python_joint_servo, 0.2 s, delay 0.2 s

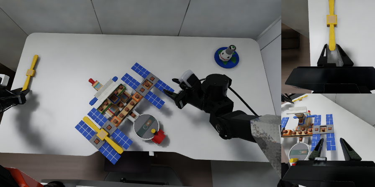R joints 20 116 -47 -41 26 -15, 402 -71 136, 52 69 -51, 80 -61 0, 49. L joints 42 133 -52 -31 -32 32, 381 564 13, 71 -1 -71, -2 -100 0, 27. Camera 178 23 690, 32 2 -95, 8 -100 0
right.servo_j([0.349, 2.021, -0.816, -0.715, 0.446, -0.265])
right.gripper.move(0.049)
left.servo_j([0.726, 2.318, -0.914, -0.533, -0.561, 0.553])
left.gripper.move(0.027)

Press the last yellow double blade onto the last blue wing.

right.servo_j([0.347, 2.019, -0.814, -0.714, 0.449, -0.267])
left.servo_j([0.724, 2.294, -0.925, -0.507, -0.559, 0.552])
left.gripper.move(0.000)
